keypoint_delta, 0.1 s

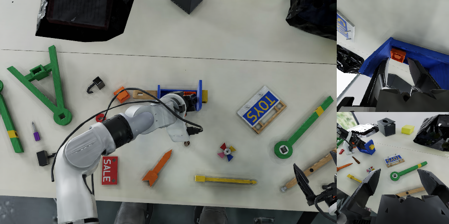R 319 697 58, -29 42 86, 95 0 31, 82. L 48 801 227, 37 82 43, -91 41 2, 38. Camera 834, 0 97 24, 100 0 0

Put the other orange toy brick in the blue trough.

R500500500 L488475492506498499497501499
